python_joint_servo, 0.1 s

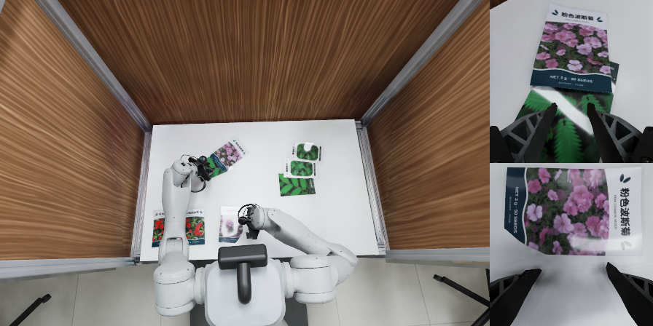R joints -87 -53 43 -126 -42 59 76, 210 -21 17, 2 31 -95, 100 -8 0, 82. L joints 73 -75 -84 -84 35 41 -70, 506 142 36, 37 -44 -82, -77 -64 0, 40. Camera 76 -16 1301, 33 -1 -95, -6 -100 -1
right.servo_j([-1.517, -0.924, 0.758, -2.206, -0.741, 1.037, 1.330])
right.gripper.move(0.082)
left.servo_j([1.272, -1.308, -1.472, -1.465, 0.611, 0.719, -1.226])
left.gripper.move(0.040)

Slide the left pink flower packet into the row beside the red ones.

right.servo_j([-1.522, -0.934, 0.754, -2.193, -0.743, 1.032, 1.322])
